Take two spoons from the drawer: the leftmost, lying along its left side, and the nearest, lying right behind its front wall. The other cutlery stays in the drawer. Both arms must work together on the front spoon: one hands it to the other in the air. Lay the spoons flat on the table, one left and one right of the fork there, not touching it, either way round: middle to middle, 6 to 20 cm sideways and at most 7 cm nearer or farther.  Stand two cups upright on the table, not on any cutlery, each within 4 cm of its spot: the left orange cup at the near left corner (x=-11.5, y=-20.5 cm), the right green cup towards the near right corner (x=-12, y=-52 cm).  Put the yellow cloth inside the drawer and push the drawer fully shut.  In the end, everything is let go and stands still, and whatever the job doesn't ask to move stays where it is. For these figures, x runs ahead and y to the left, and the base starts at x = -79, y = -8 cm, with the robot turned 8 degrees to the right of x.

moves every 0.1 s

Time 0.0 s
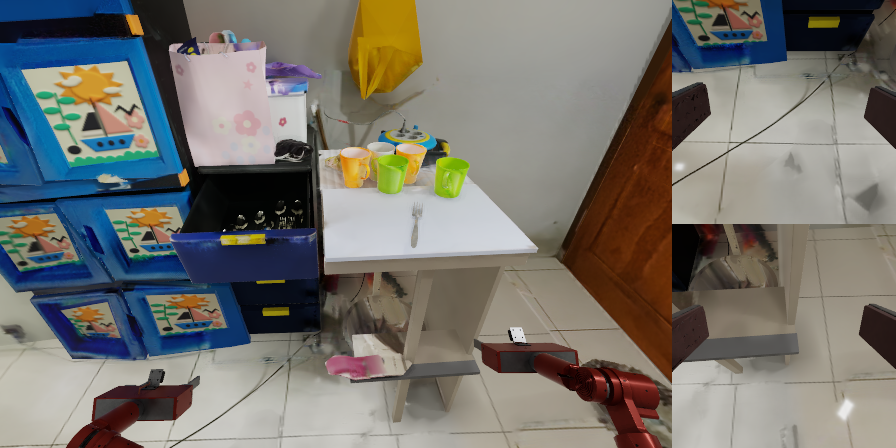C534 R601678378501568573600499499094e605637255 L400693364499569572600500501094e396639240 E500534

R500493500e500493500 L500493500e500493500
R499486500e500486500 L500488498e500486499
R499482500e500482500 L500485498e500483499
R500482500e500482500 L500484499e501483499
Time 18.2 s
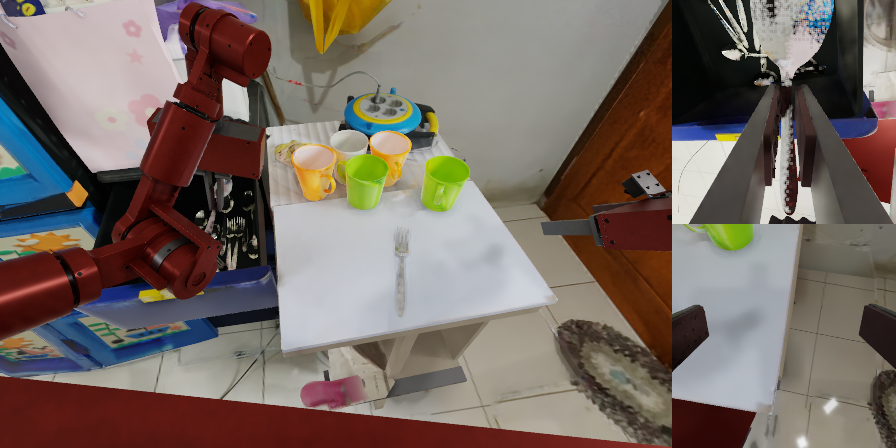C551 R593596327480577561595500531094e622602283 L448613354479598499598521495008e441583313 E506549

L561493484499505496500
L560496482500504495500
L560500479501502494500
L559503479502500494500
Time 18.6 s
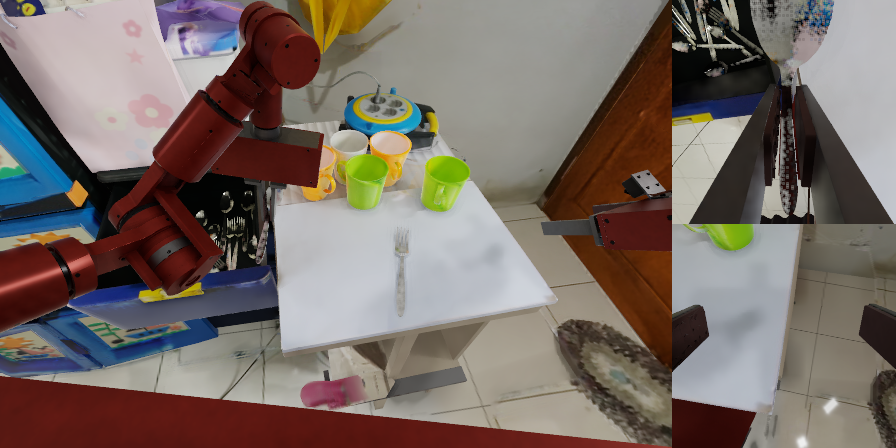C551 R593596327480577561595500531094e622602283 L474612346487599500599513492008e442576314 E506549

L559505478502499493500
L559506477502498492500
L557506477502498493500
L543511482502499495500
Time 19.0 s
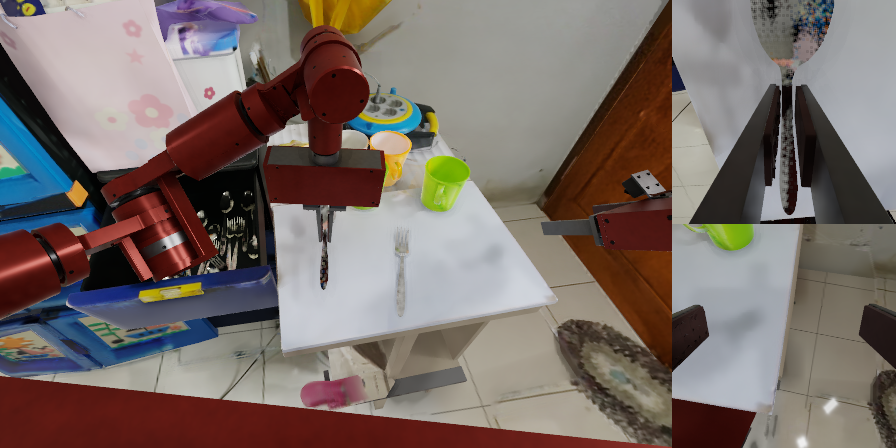C551 R593596327480577561595500531094e622602283 L499615335498600503600502495008e444569315 E506549

L529516488501499497500
L518518492
L510516495
L505512497
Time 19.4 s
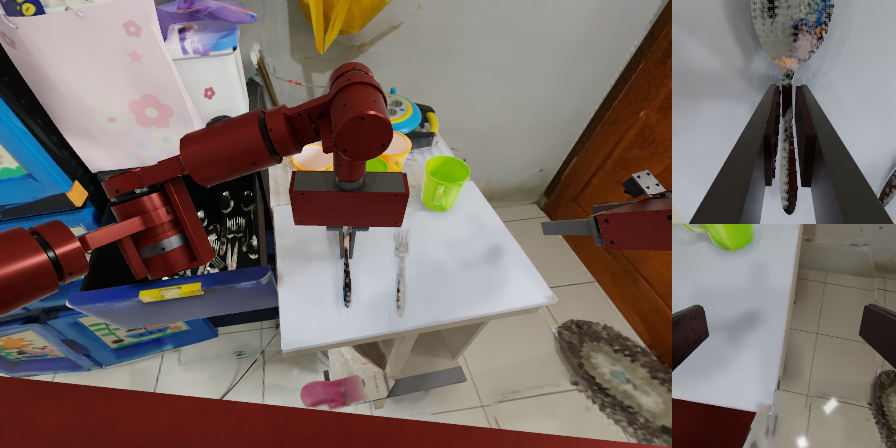C551 R593596327480577561595500531094e622602283 L507622332500600503600500495008e445567315 E506549

L502507498
L501503499
hold
hold
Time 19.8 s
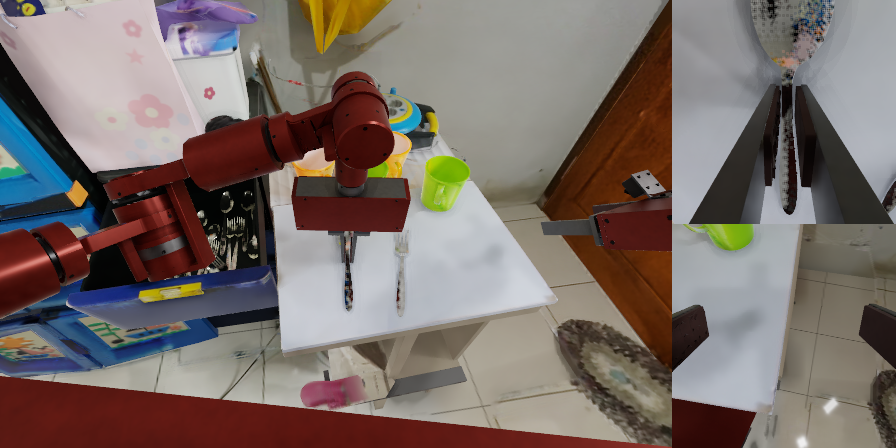C551 R593596327480577561595500531094e622602283 L507624331500600503600500495008e445568315 E506549

hold
L500500501501500500514
L500500501501500500512
L499490500
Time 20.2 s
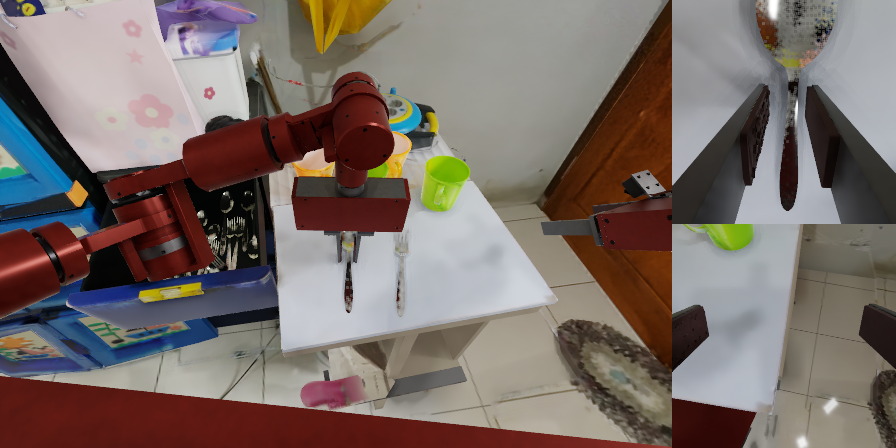C551 R593596327480577561595500531094e622602283 L507623331500600504600500495021e444567315 E506549

L498480499
L482472504500505499500
L467467508501510498500
L452481514502514497500
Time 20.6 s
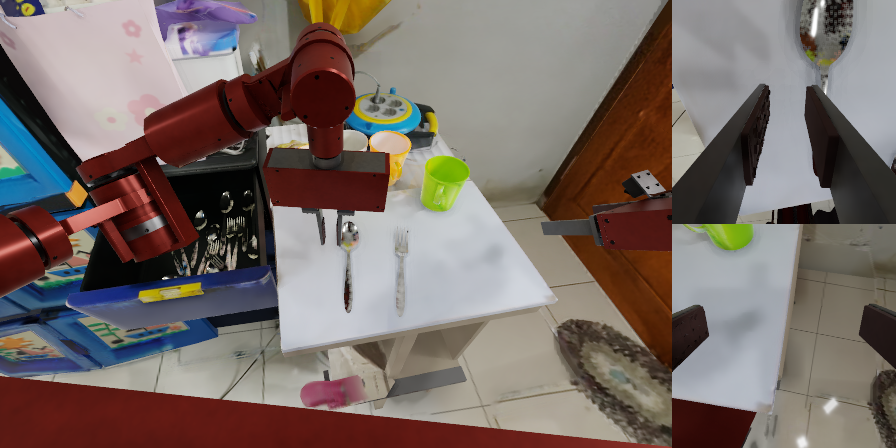C551 R593596327480577561595500531094e622602283 L498612334503600504599498485021e436565319 E506549

L444497517503517495500e450534512
L441503518503518495500e450539506
L440504518502518496500
L441503517502517496500
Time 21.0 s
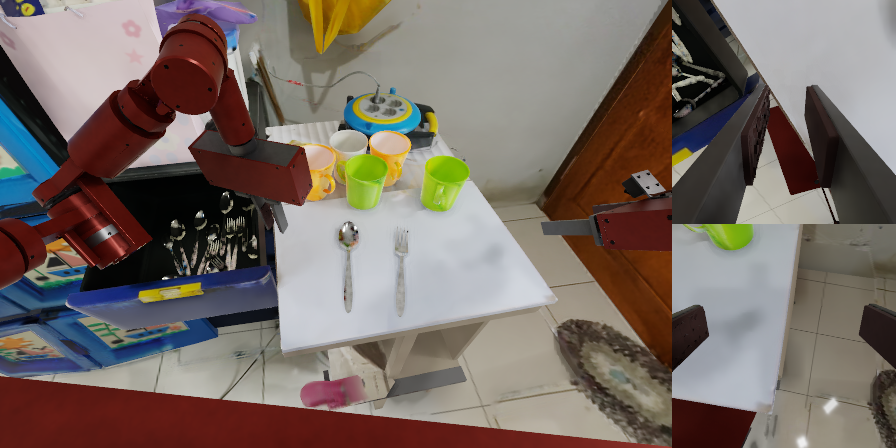C551 R593596327480577561595500531094e622602283 L473612342512599506590492457021e413576323 E506549

L441503517502517495500
L439503517502518495500e447518492
L439503517502518496500e451515488
L443513516500520496500
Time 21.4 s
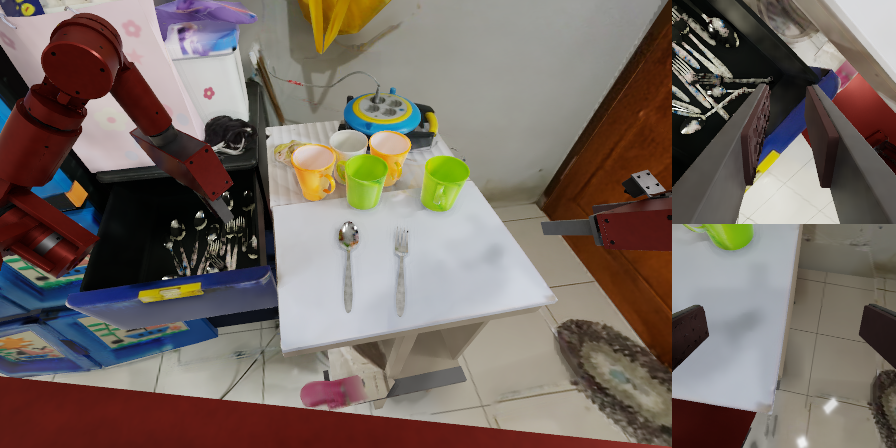C551 R593596327480577561595500531094e622602283 L448614349520598503572487432021e391582320 E506549

L444520516498522497500
L456535511494523498500
L466549507491524500500
L479557503488523502500
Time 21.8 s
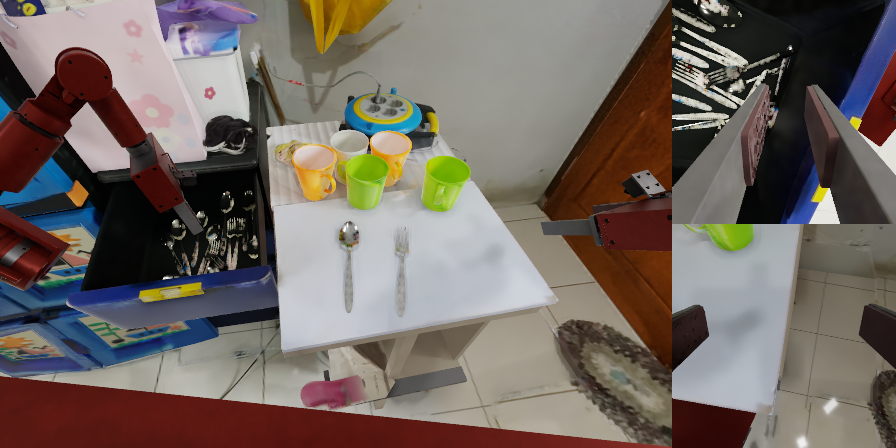C551 R593596327480577561595500531094e622602283 L430631354520597486543478413021e381585317 E506549

L488559501487521503500
L494559499488520502500
L494558498489518502500
L497554493492511501500
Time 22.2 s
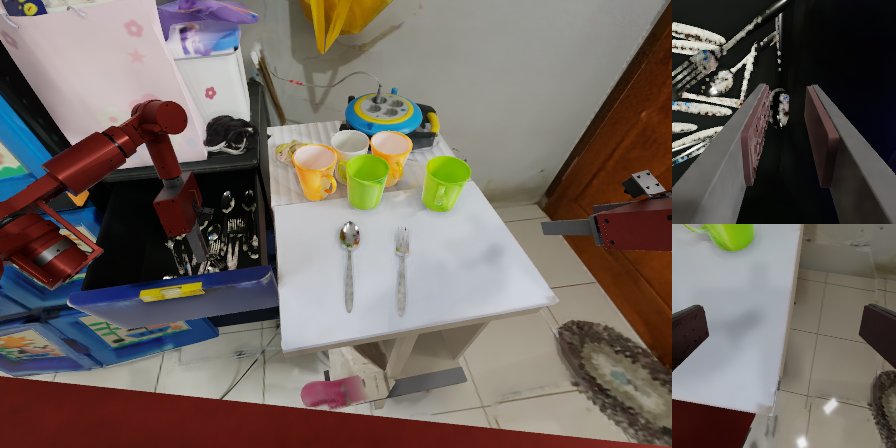C551 R593596327480577561595500531094e622602283 L427656354510593465519463409021e392586319 E506549

L500549489494504501500
L501545488496502500500
L502542487497501500500
L502528491497500500500
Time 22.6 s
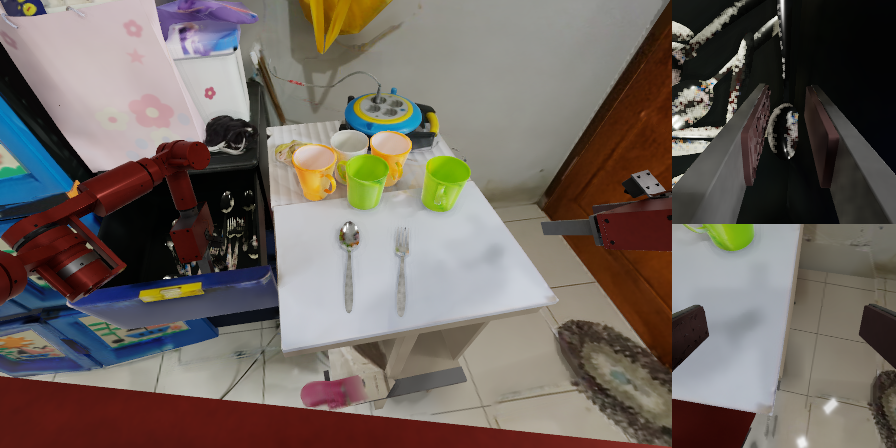C551 R593596327480577561595500531094e622602283 L427675349509591459517458411021e399591318 E506549

L501517494
L501507498e505504498
hold
hold
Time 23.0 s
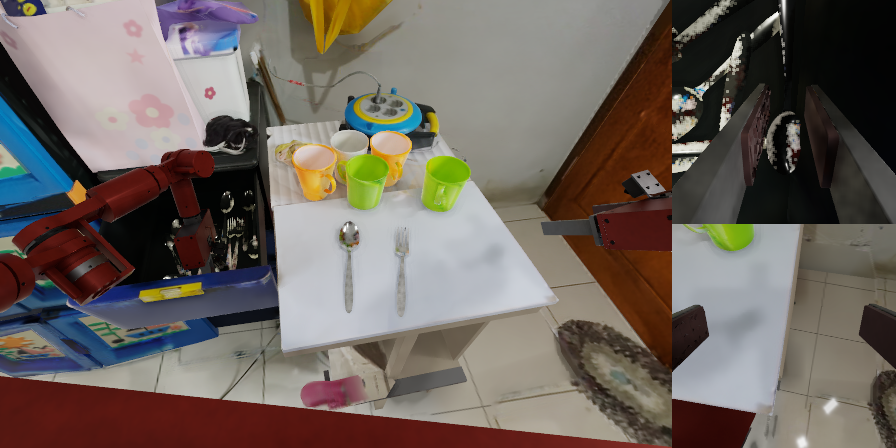C551 R593596327480577561595500531094e622602283 L427678348509590458517457411021e401592318 E506549

hold
hold
L499502499
L499505498
L499510495
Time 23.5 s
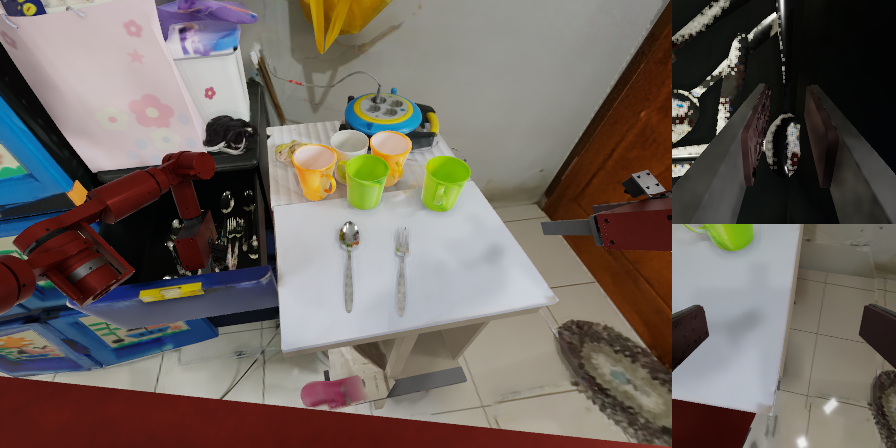C551 R593596327480577561595500531094e622602283 L428679347510590458516457411021e401593317 E506549

L500513493
L499513493499501500500
L499513493
L498509496
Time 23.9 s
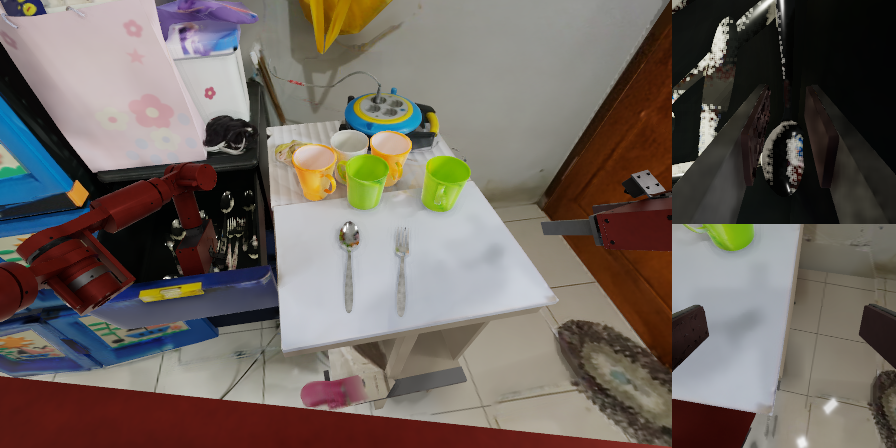C551 R593596327480577561595500531094e622602283 L427684344509590457516456411021e401596316 E506549

L500506497
L500502499
hold
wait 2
L500501499500500500495
